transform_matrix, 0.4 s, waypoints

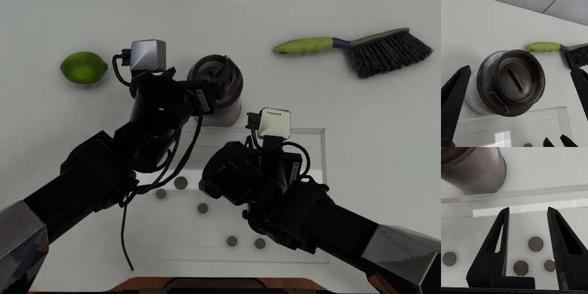R 306 -56 116, 71 -2 -71, -10 -99 -7, 37. L 397 47 196, 80 -35 -49, -11 -89 44, 97. Camera 103 1 876, 25 1 -97, 0 -100 -1
right matrix: 0.703 -0.095 0.705 0.306 -0.117 -0.993 -0.018 -0.056 0.702 -0.070 -0.709 0.116; gripper: 0.037
left matrix: 0.590 -0.113 0.799 0.397 0.297 -0.890 -0.346 0.047 0.750 0.442 -0.492 0.196; gripper: 0.097

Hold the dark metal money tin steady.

right matrix: 0.618 -0.492 0.613 0.273 -0.358 -0.870 -0.338 -0.060 0.700 -0.011 -0.714 0.081; gripper: 0.036
left matrix: 0.353 -0.477 0.805 0.369 -0.048 -0.868 -0.494 0.053 0.934 0.136 -0.330 0.187; gripper: 0.096
